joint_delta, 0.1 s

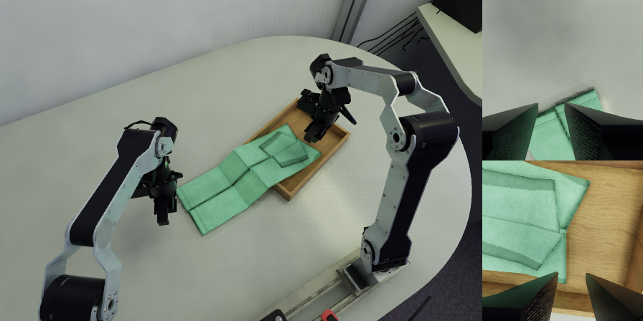R joints -19 113 78 -53 0 -40, 345 -412 63, 0 -2 -100, 37 -93 2, 30. L joints -34 134 115 -74 0 -103, 356 34 75, -7 3 -100, 92 -39 -7, 29. Camera 50 14 733, 43 -25 -87, -50 -86 0

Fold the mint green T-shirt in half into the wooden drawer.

R505507489513497508501 L500500500500500500501
